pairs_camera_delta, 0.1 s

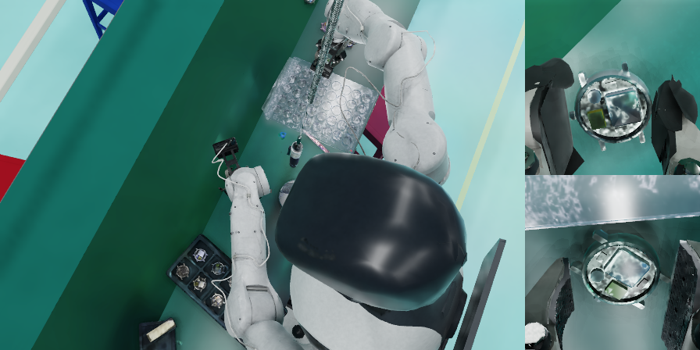R 216 -381 1478, -8 35 93, -85 -51 12, 45. L -71 -3 1364, -13 -13 98, 93 -36 8, 35. Camera 1372, 0 -23 -97

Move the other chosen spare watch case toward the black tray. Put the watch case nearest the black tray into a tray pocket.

R: position x=+1 y=-7 z=-5 rotation rx=+0.6 ry=+0.3 rz=-0.1 grip=-19 | L: position x=+1 y=+17 z=-24 rotation rx=+0.0 ry=-0.3 rz=-1.4 grip=-11
